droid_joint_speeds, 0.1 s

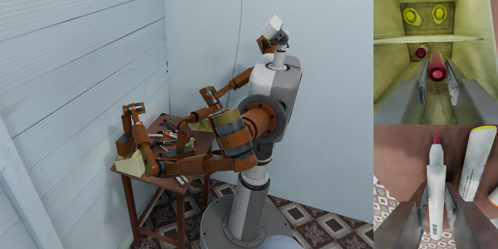R joints 154 -116 -137 -54 38 91 104, 321 148 20, 8 15 -99, -53 -83 -17, 15. L joints 33 102 -65 -59 -26 105 -46, 564 162 76, 1 0 -100, -2 -100 0, 15. Camera -75 994 971, 31 -77 -56, -93 -37 0

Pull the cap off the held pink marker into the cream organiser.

[0.00, 0.00, -0.01, 0.02, 0.01, -0.02, 0.00, 1.00, 0.03, -0.01, 0.02, 0.09, 0.01, -0.10, 0.02, 1.00]
